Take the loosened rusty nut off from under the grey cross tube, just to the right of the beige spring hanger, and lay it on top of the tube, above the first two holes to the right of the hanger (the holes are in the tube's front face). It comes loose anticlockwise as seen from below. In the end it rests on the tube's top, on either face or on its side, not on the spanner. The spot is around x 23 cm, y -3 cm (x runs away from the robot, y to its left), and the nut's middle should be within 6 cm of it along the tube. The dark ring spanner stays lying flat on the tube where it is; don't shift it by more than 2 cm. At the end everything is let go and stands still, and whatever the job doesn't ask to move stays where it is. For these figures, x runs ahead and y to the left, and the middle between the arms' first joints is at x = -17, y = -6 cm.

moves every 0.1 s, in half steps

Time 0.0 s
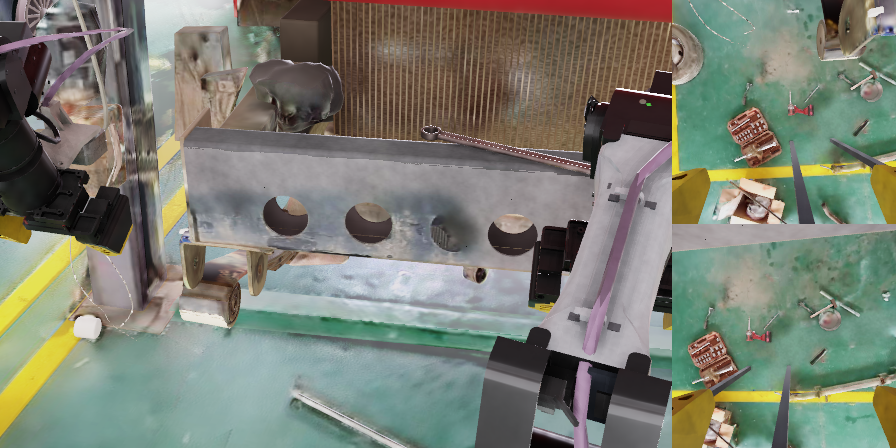C529 R561616416509589545597502477094 L429616448512589543596500473094

R496506500504498500460
R490512501510494497460
R476526502524486494460
R462528505540478493470
R451524516552472492480
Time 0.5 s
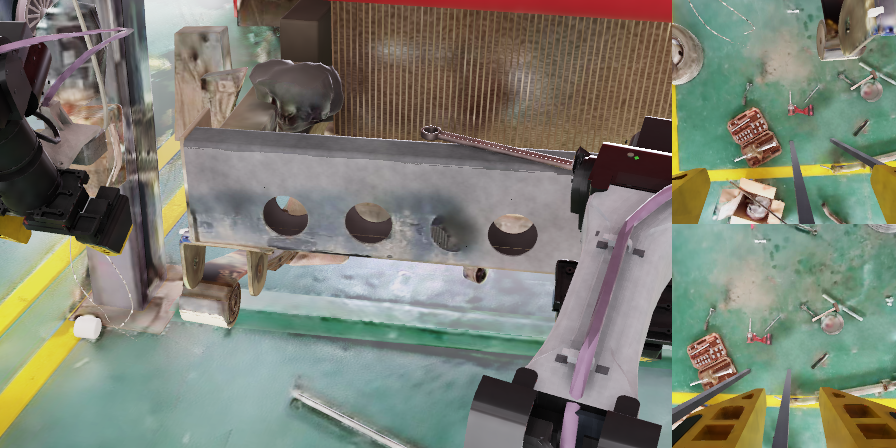C529 R557625413508586550598502481029 L429616448512589543596500473094

R444514534558466492494
R440508551560464492500
R438504557560462494500
R434500559562462495500
R430492559562464495500
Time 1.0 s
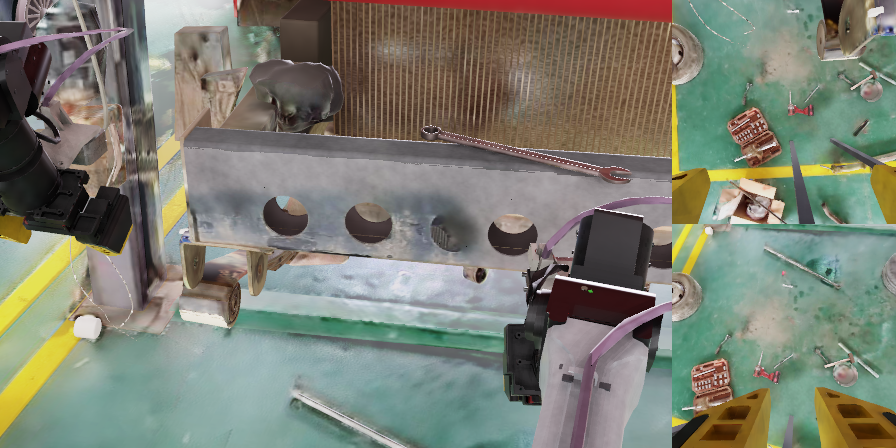C529 R545634416497570572600503501026 L429616448512589543596500473094

R424486562564462497500
R420480564564464499500
R421476566562466503500
R417470568561466506500
R440458555551474506500
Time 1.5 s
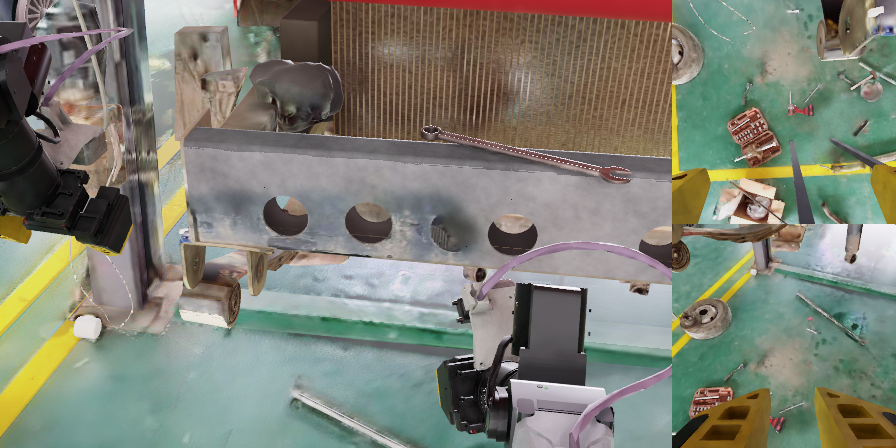C529 R530641425479549585597500524026 L429616448512589543596500473094

R440454555551476508500
R434456555551474510500
R435466547545476509500
R431464547543474511500
R429454549547474511500
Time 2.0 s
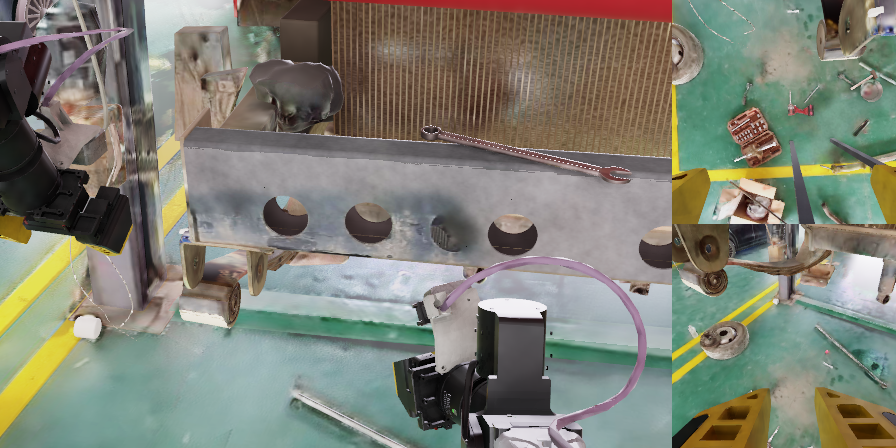C529 R519642434465532588593498537026 L429616448512589543596500473094

R431450547547474511500
R427454547545474513500
R425448548547474515500
R423446546545474515500
R423444546545474517500
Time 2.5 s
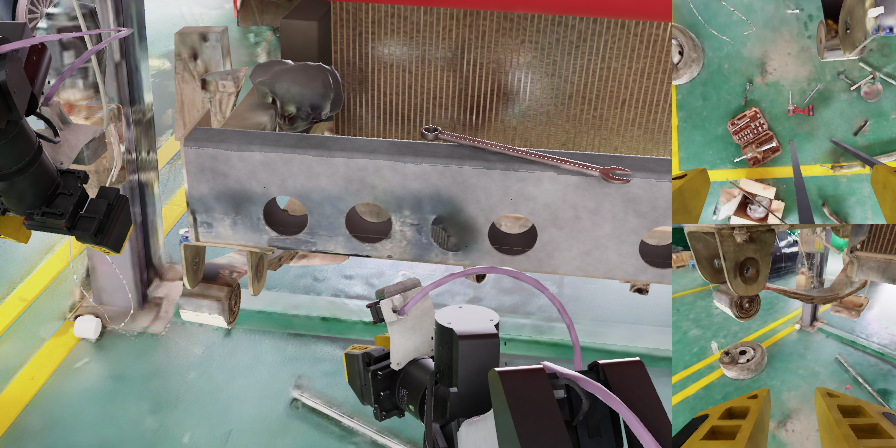C529 R505645444450518585586497551026 L429616448512589543596500473094

R423432548547474519500
R425424550549474518500
R442424534543480515500
R452428526539482515500
R457436519533484514500
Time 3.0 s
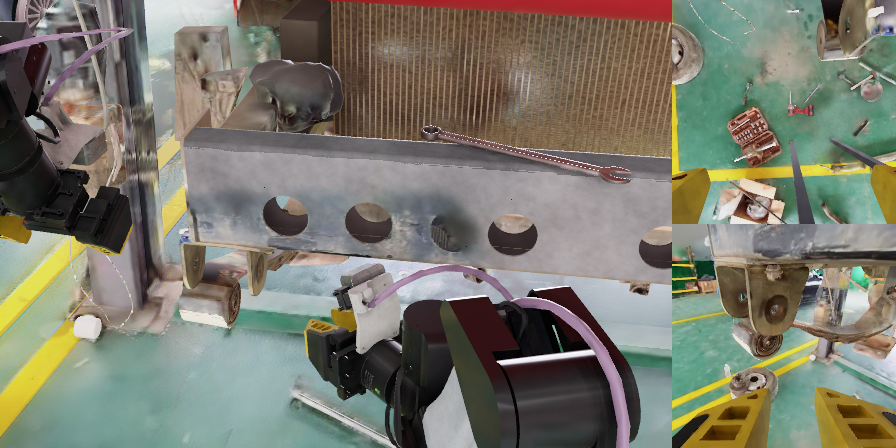C529 R494641453440500580580494560026 L429616448512589543596500473094

R457450521527484512500
R463460515521486510500
R469464510519488509500
R473468508517490507500
R475472508515490507500
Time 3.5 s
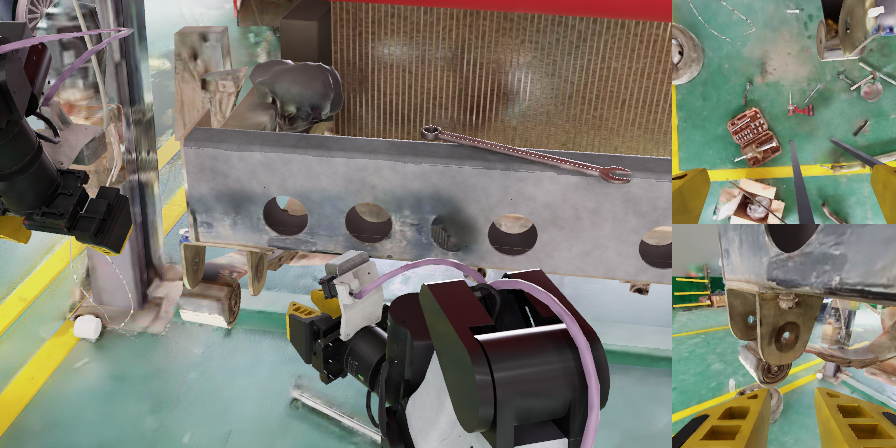C529 R489639457436492576577493564026 L429616448512589543596500473094

R477474508515490507500
R477476508513490507500
R477478508512490505500
R482478503510492505500
R486480499510494503500
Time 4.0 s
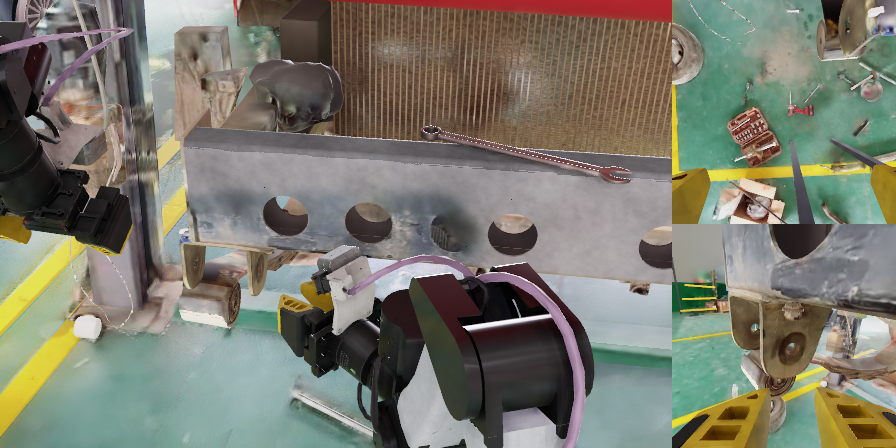C529 R486638459434488574575492566026 L429616448512589543596500473094

R490482497508496503500
R490484497508496503500
R492484497506496504500
R492486499506496504500
R492486499506496504500
R492486499506496504500
R492486499506496502500
R492486499506496502500
R492486499506496502500
R492486499506496502500
R492486499506496502500
R492486499506496502500
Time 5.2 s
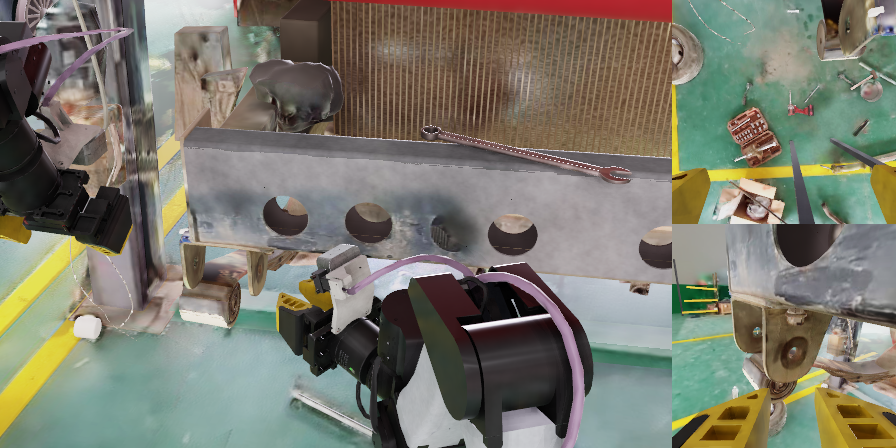C529 R486637459433487573574491566026 L429616448512589543596500473094

R494488498506498502500
R496492498
R498496498
hold
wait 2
R496492506506496502500
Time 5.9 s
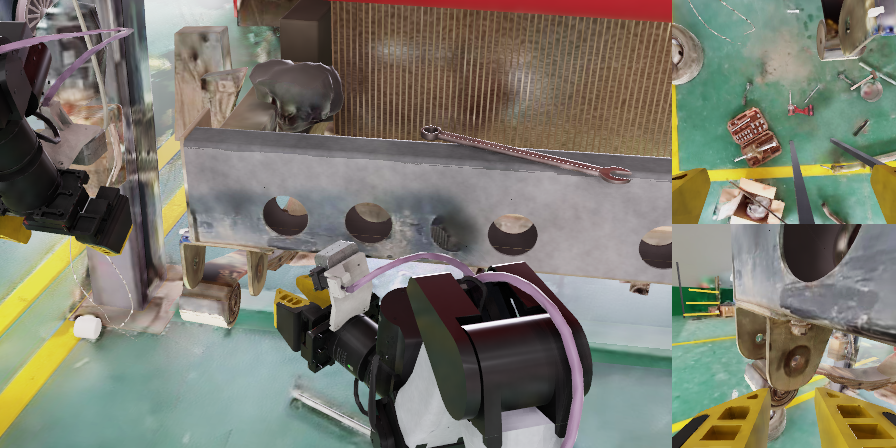C529 R485635459432485572574490567026 L429616448512589543596500473094

R495486512510494503500
R488476525518492505500
R484466533525492506500
R484468529521494507500
R487474519517496507500
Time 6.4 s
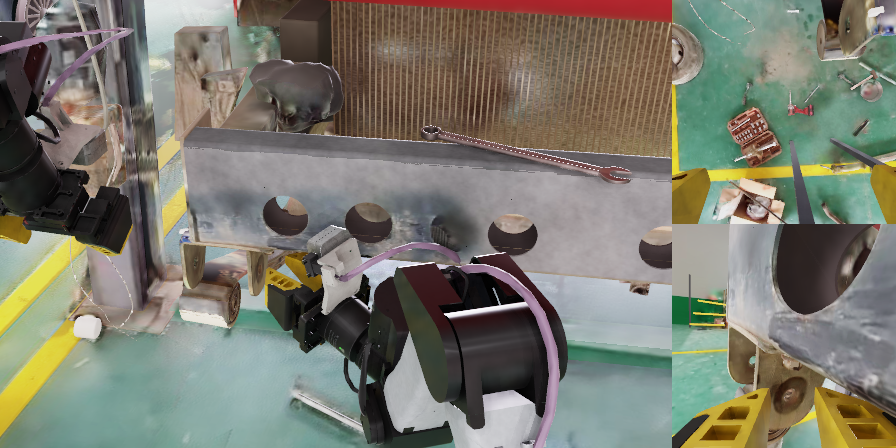C529 R482631465430475567571484569026 L429616448512589543596500473094

R491482511510498505500
R489488509506498506500
R489492511504498504500
R491494513502500504500
R495496510
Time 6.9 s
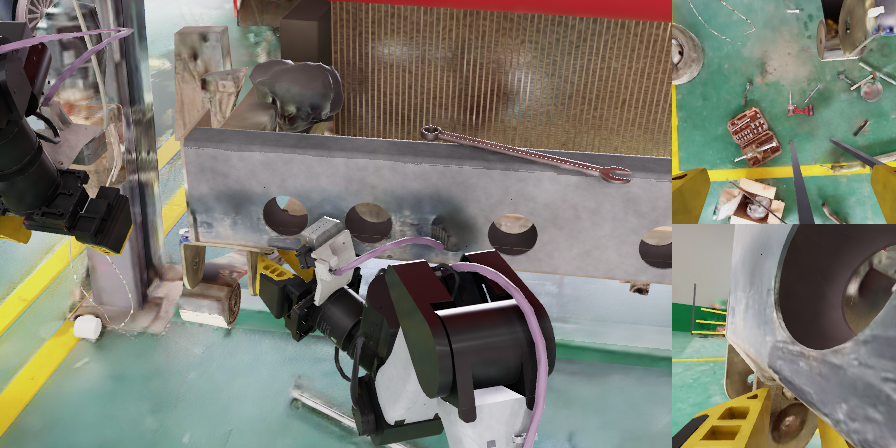C529 R479629466429470564570482569026 L429616448512589543596500473094

R497500508
R500500506
R502500506
R502500506
R502500506
R502500506
R502500506
R502500506
R502500506
R502500504
R502500504
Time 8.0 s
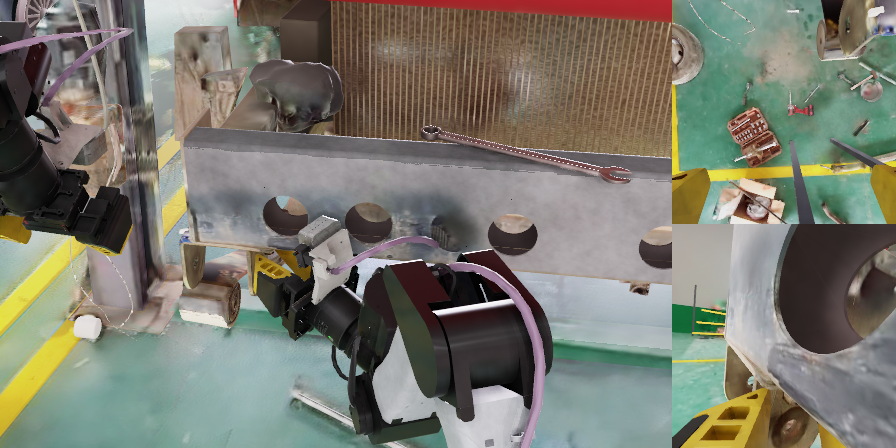C529 R479629467429470564570483569026 L429616448512589543596500473094

R502500504
R502500502
hold
R502502502
R502500502
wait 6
R502502502500500500494
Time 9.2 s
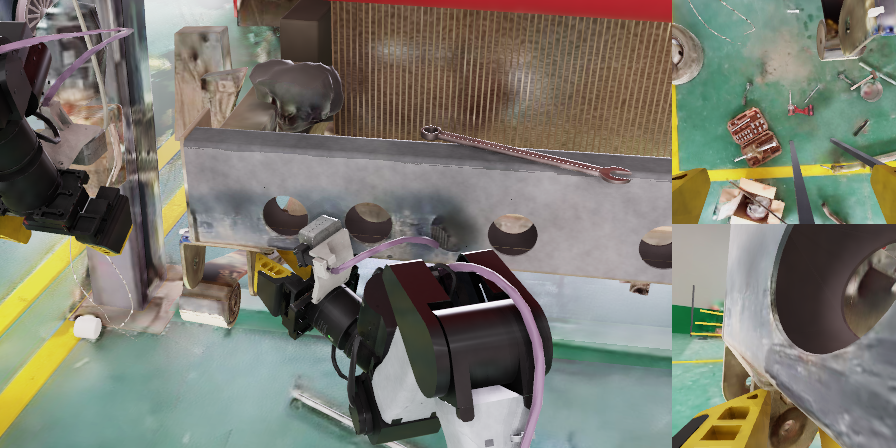C529 R479629467430470564571483569025 L429616448512589543596500473094

R502500500500500500494
R500502500500500500488
R502502500500500500489
R502502500500500500490
R502502500500500500494
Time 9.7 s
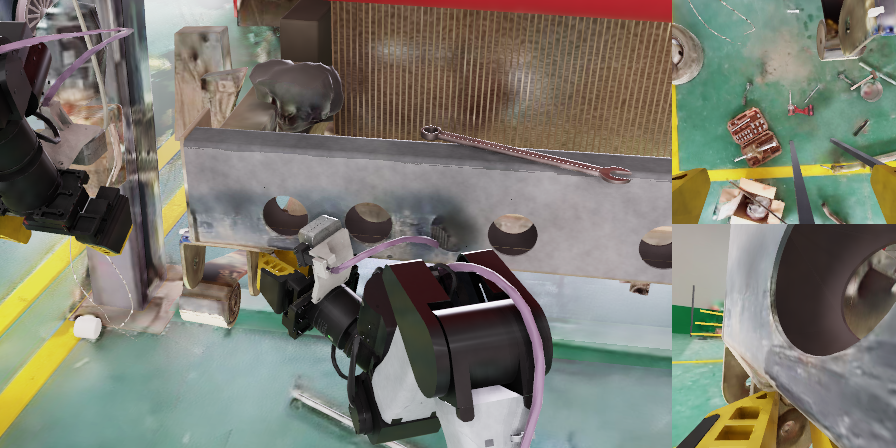C529 R479629467430469564571483569017 L429616448512589543596500473094

R502502500500500500494
R502502500502510502494
R504500500502518502504
R504500500502534502500
R504500500502544502500
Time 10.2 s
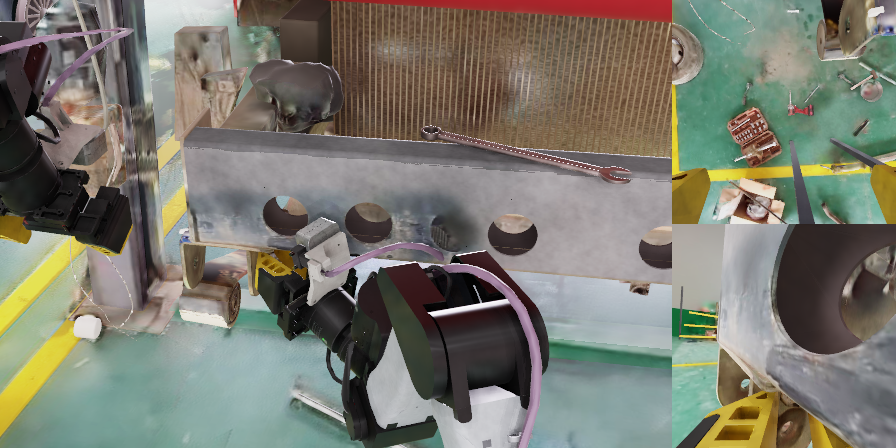C529 R479629467436468569576484563017 L429616448512589543596500473094

R506502500502552500500
R506500500502554498500
R506502500500548496500
R504502498500542494500
R504502498499528492500
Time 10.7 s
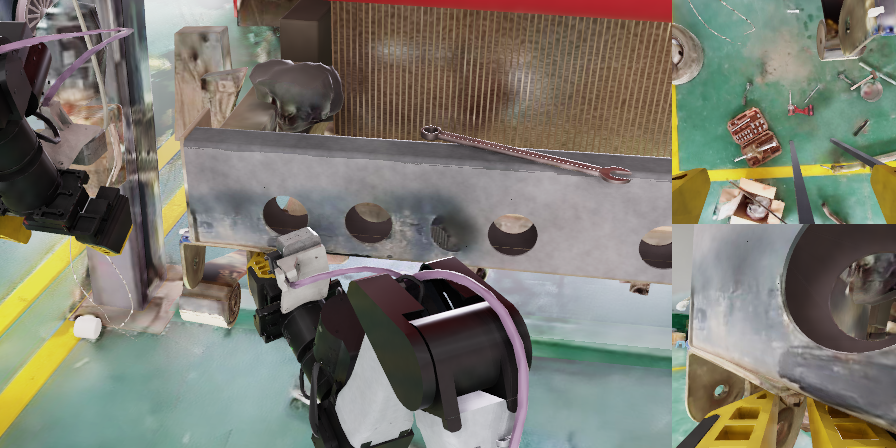C529 R479628467458466584591485539017 L429616448512589543596500473094

R504502498499516492500
R502502496497508492500
R502502496497504492500
R502502496497504492500
R502502496497502492500
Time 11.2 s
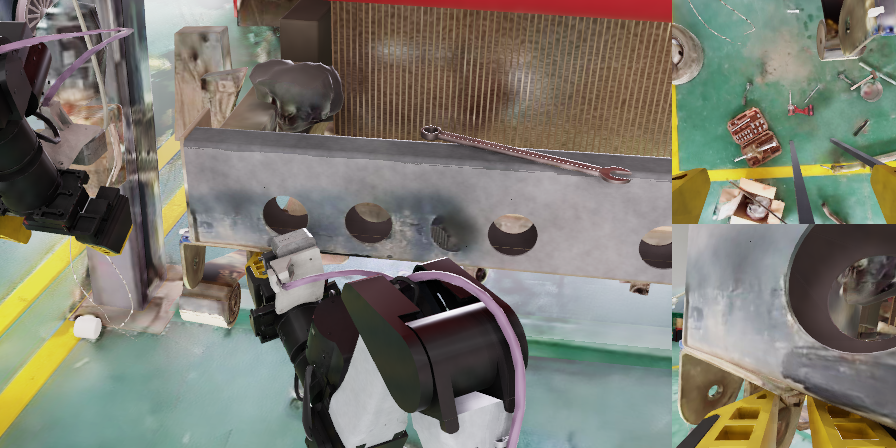C529 R479628467461465585592484536017 L429616448512589543596500473094

R500502496498502494500
R500502496498502494500
R502502496498502494500
R502502496498502494500
R500502496498502494500
R500502496498502494500
R502502496498502494500
R502502496498502494500
R500502496498502494500
R500502496498502494500
R500502496498502494500
R500502496498502494500
R502502496497502492500
R502502496498502494500
R500502496
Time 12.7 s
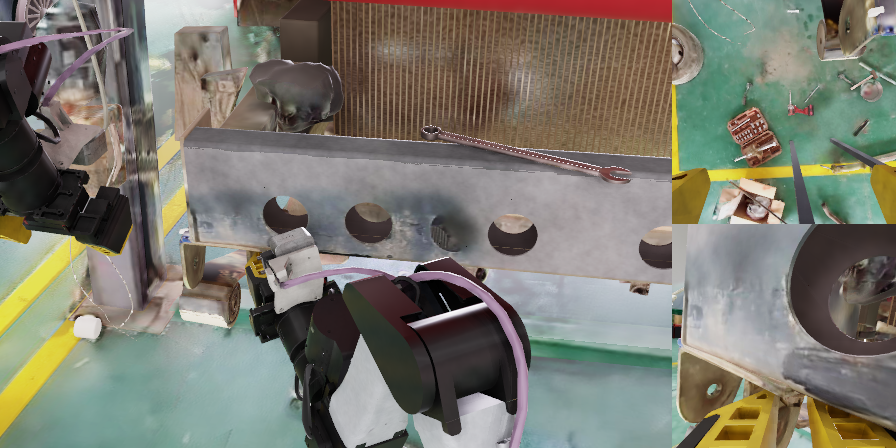C529 R479629467461467586592483535017 L429616448512589543596500473094

hold
hold
hold
hold
R500502496500500498514
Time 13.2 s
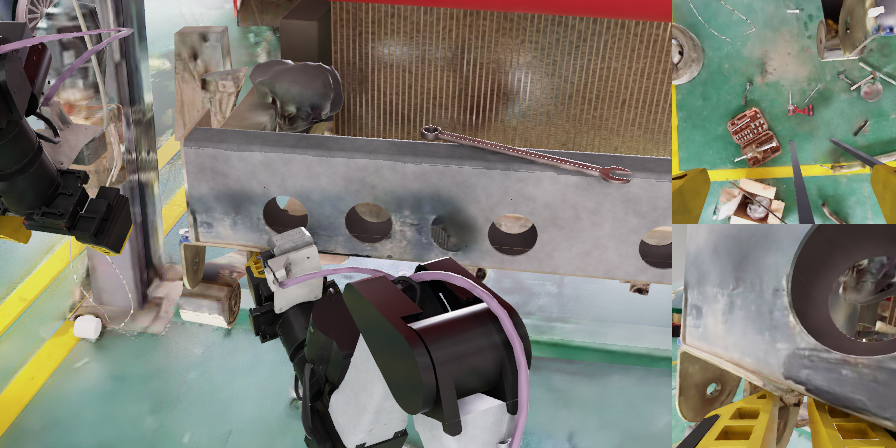C529 R479629467462467586592483534018 L429616448512589543596500473094

R500502496500500498509
R500500498500498498505
R494500496
R496494496
R496494496
R496494496
R497506490498494500500
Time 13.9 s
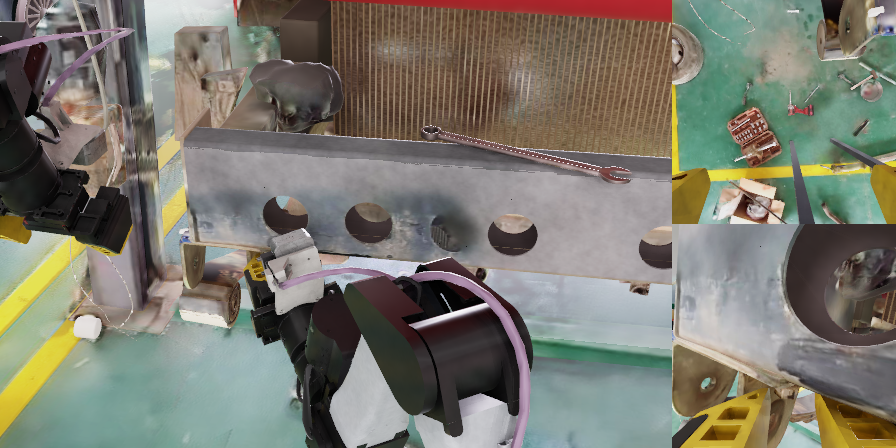C529 R480630468463469588593482533026 L429616448512589543596500473094

R501518482496494498500
R503522484494480498500
R503514486496466498500
R496500494500452502500
R494494500500446504500
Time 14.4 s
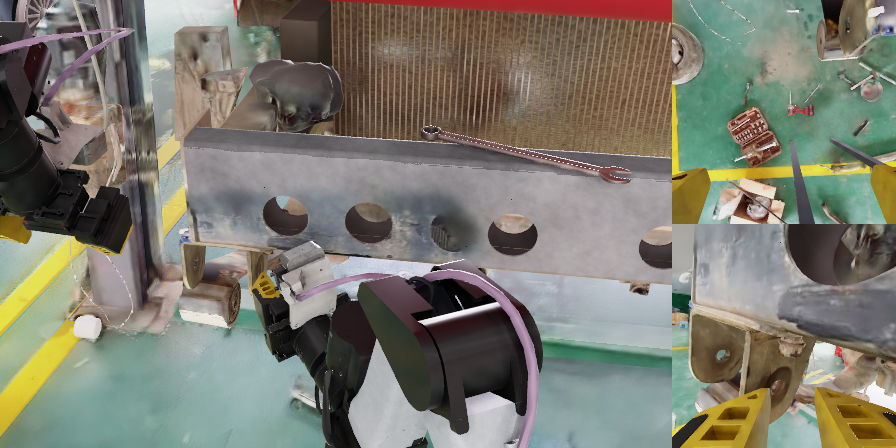C529 R482634466451474583587481545026 L429616448512589543596500473094

R482486499502438506500
R472484500502434506500
R472490500500450504500
R476492496500466504500
R479492493500478504500
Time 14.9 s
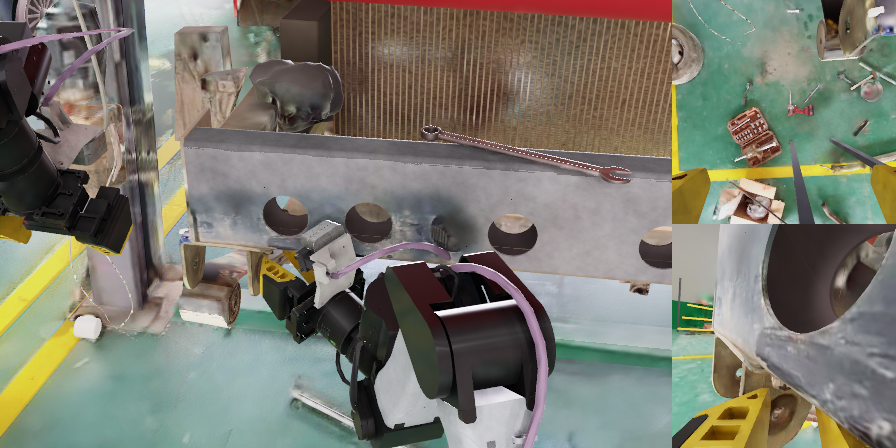C529 R480630467432471568573481565026 L429616448512589543596500473094

R486492497500486506500
R492496501500492506500
R494498502500494504500
R494498502500494504500
R494498502500496504500
R496498504
R496498504
R496498504
R496498504
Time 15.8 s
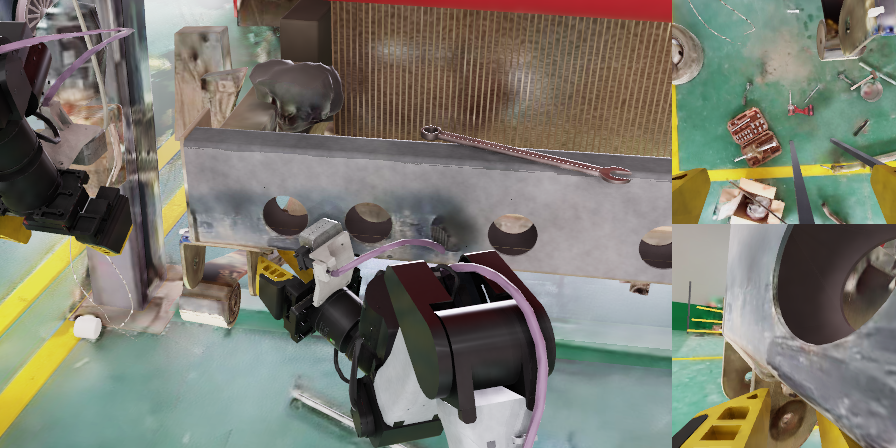C529 R480629467430471566571482568026 L429616448512589543596500473094

R496498504
R496500502
R496502502
hold
hold
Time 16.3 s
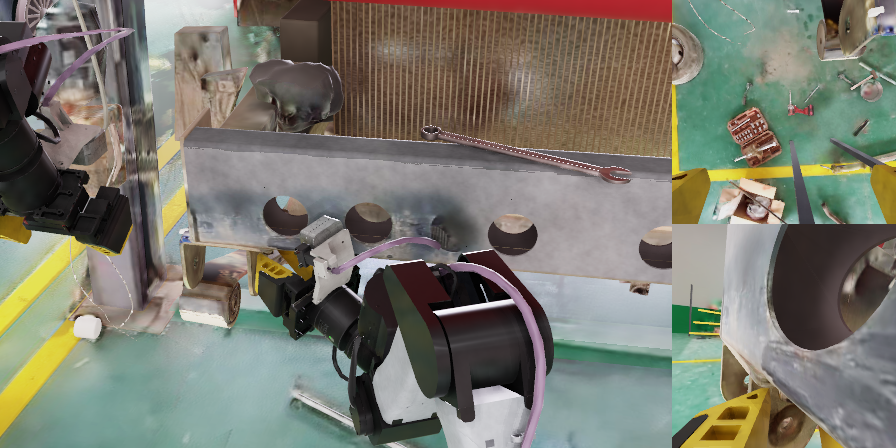C529 R479629467430470565571483568026 L429616448512589543596500473094

hold
hold
hold
hold
hold
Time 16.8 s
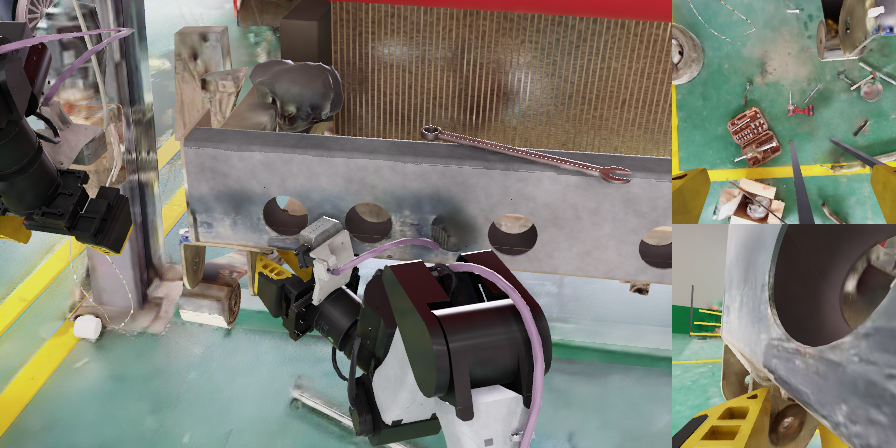C529 R479629467430470565571483569026 L429616448512589543596500473094

hold
hold
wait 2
R500500500500500500494
R500502500500500500494
R500502500500500500488
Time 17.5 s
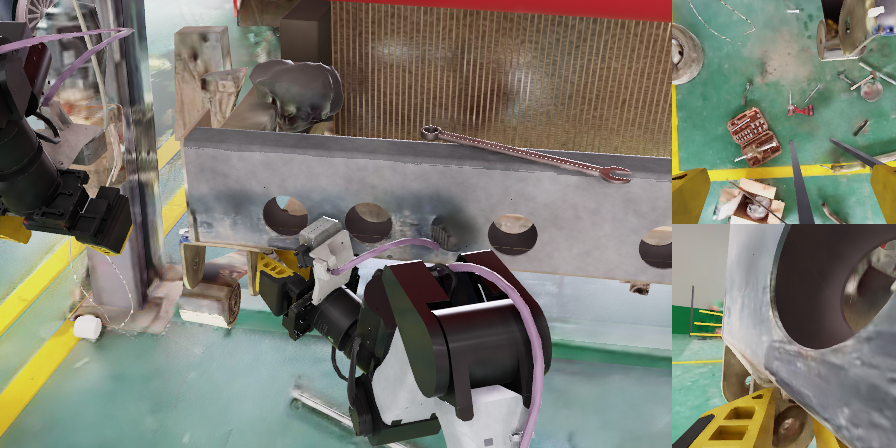C529 R479629467430469565571483569019 L429616448512589543596500473094

R500502500500500500488
R500500500500500500490
R500500500500500500491
R500500500500500500494
R500500500500500500504
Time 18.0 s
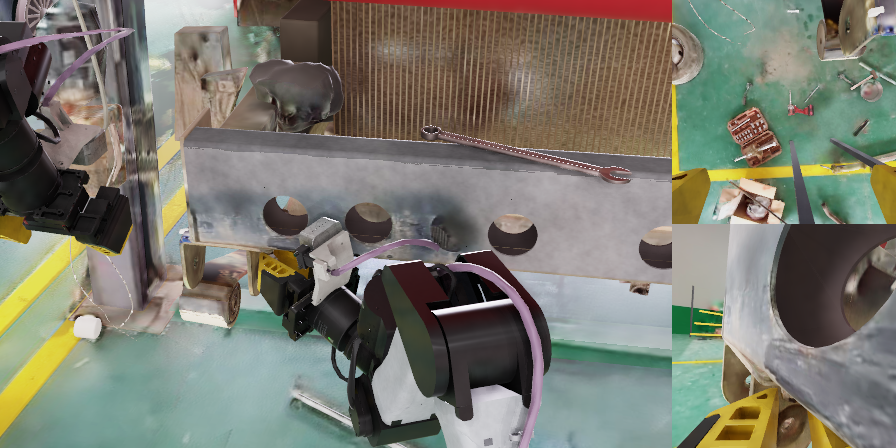C529 R479629467430469564571483569016 L429616448512589543596500473094

R502498500500508500500
R504496500502518502500
R504496500502532502500
R504496500502544502500
R504496500502550500500
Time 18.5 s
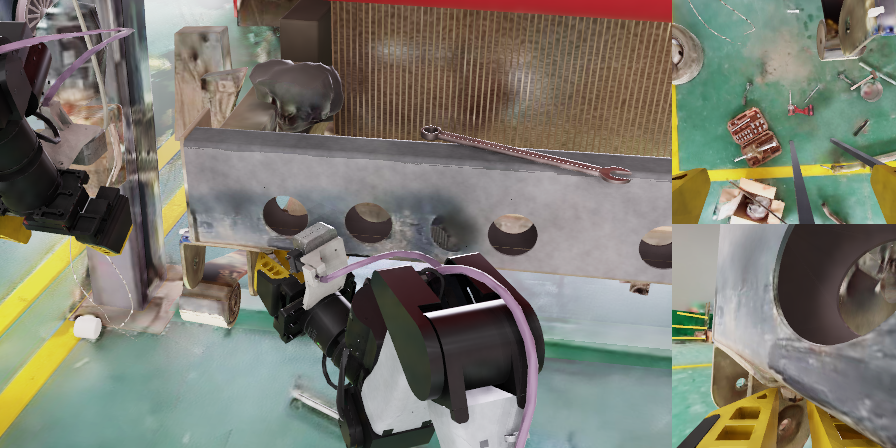C529 R479629467440467573580484558016 L429616448512589543596500473094

R506496500500552498500
R506496500500546496500
R506496500498540496500
R504498500498526494500
R504496500498516494500
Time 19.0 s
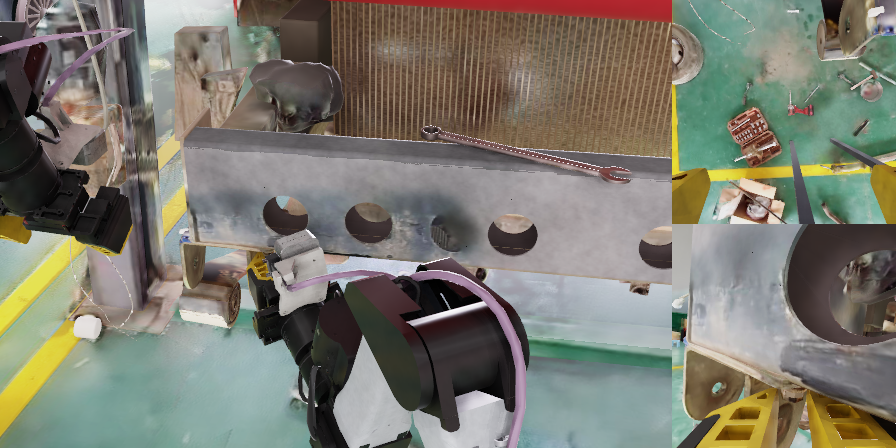C529 R479629467459465584591484538016 L429616448512589543596500473094

R504496498498510494500
R502498498498506494500
R502498498498504494500
R502498498498504494500
R500498498498502494500
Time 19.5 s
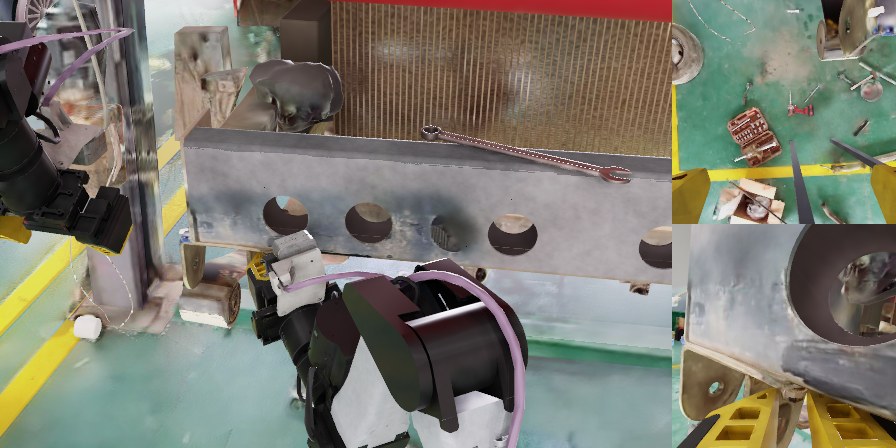C529 R479629467460465585592483537016 L429616448512589543596500473094

R500498498496502494500
R500496498496502496500
R500498498496502496500
R502498498496502496500
R500498498496502496500
R502498498496502496500
R500496498496502494500
R500498498496502494500
R500498498496502496500
R500496498498502496514
R500498498498502496509
R502496498498502496505
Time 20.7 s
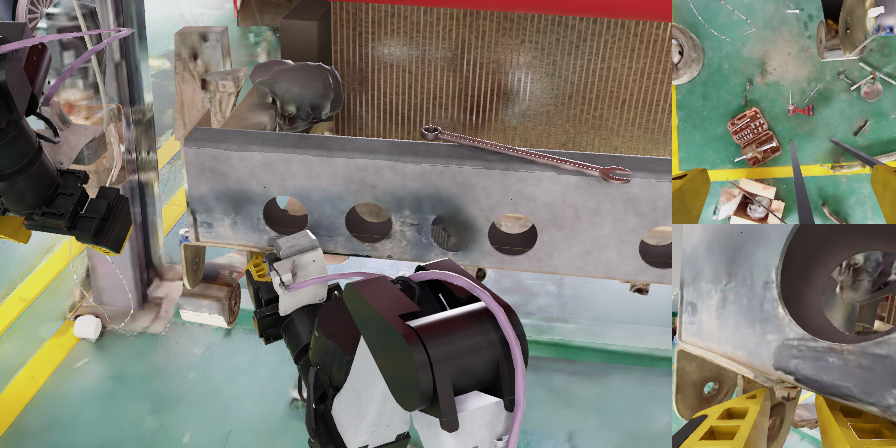C529 R480629468461466586592484535026 L429616448512589543596500473094

R496496496498500494500
R496496496498500494500
R496496496
R496496496
R499508490493500492500
R503520484489500493500
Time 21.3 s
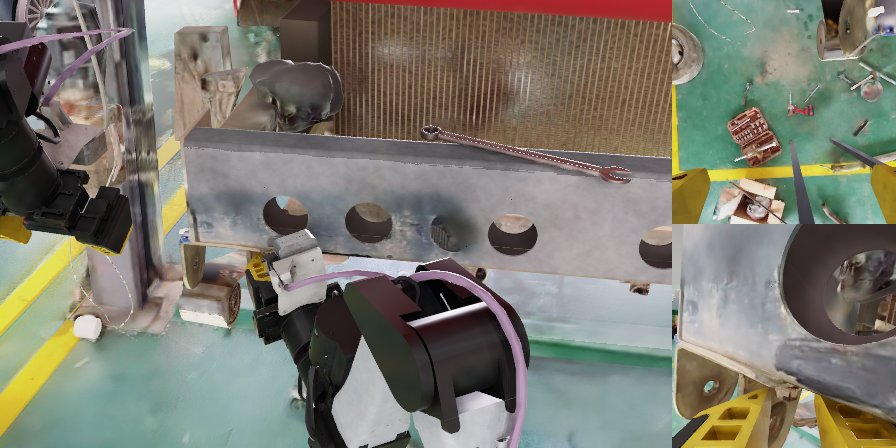C529 R480630467461467586592483535026 L429616448512589543596500473094

R505526482489484493500
R507522483491470493500
R504508494496458496500
R502502498498452498500
R492494499500446500500
